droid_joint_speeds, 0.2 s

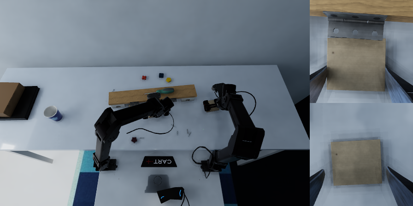R joints -11 85 58 -39 -9 -18, 336 -334 43, 40 8 -91, 18 -98 -1, 88. L joints -54 111 82 -49 -22 -60, 297 22 16, 40 9 -91, 18 -98 -2, 80. Camera -145 6 933, 49 1 -87, 1 -100 -1

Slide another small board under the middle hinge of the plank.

[0.00, 0.00, 0.00, 0.00, 0.00, 0.00, 0.00, 0.10, 0.01, 0.01, 0.08, 0.04, 0.20, 0.56]
